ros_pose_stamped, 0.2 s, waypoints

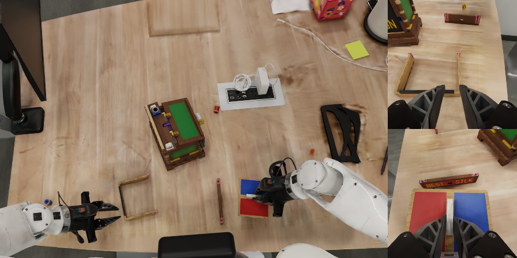R 247 -202 101, 4 53 -85, 99 -15 -5, 8. L 229 243 75, 15 -74 -65, -98 -19 -1, 21. Camera 16 -1 1169, 40 -2 -91, -7 -100 -1
right_pose: {position: {x: 0.2467, y: -0.2016, z: 0.1011}, orientation: {x: -0.733, y: -0.621, z: -0.194, w: 0.197}}
right_gripper: {position: 0.0078}
left_pose: {position: {x: 0.2294, y: 0.2430, z: 0.0746}, orientation: {x: 0.701, y: -0.578, z: 0.325, w: 0.262}}
left_gripper: {position: 0.0206}

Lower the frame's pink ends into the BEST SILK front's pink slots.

right_pose: {position: {x: 0.2379, y: -0.1773, z: 0.1087}, orientation: {x: -0.742, y: -0.619, z: -0.198, w: 0.166}}
right_gripper: {position: 0.0000}
left_pose: {position: {x: 0.2177, y: 0.2290, z: 0.0598}, orientation: {x: 0.704, y: -0.571, z: 0.327, w: 0.267}}
left_gripper: {position: 0.0220}
